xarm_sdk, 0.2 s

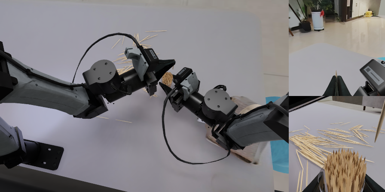R 295 15 38, 56 81 -14, 82 -57 0, 38. L 304 10 133, 60 -80 -2, -80 -60 0, 2. Camera 47 -9 550, 34 16 -93, 19 -98 -10
right.set_servo_cartesian([294.6, 15.2, 38.2, 180.0, -81.8, 55.3])
right.set_gripper_position(333)
left.set_servo_cartesian([303.9, 10.3, 132.6, -176.3, -88.6, -56.6])
left.set_gripper_position(16)

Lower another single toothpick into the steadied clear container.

right.set_servo_cartesian([293.6, 14.2, 36.4, 179.8, -80.7, 55.5])
right.set_gripper_position(269)
left.set_servo_cartesian([302.7, 10.9, 113.7, -179.8, -84.3, -53.1])
left.set_gripper_position(15)
